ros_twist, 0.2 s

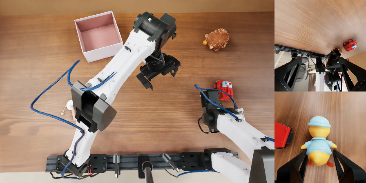R 171 -341 20, 10 -57 -82, -99 -10 -5, 63. L 287 -69 194, -30 -32 -90, 55 -83 11, 92. Camera 62 29 780, 30 -1 -95, -2 -100 0

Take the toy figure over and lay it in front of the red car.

right_twist: {linear: {x: 0.008, y: 0.012, z: 0.020}, angular: {x: 0.00, y: -0.01, z: -0.02}}
right_gripper: {position: 0.092}
left_twist: {linear: {x: 0.000, y: 0.000, z: 0.000}, angular: {x: 0.00, y: 0.00, z: 0.00}}
left_gripper: {position: 0.092}
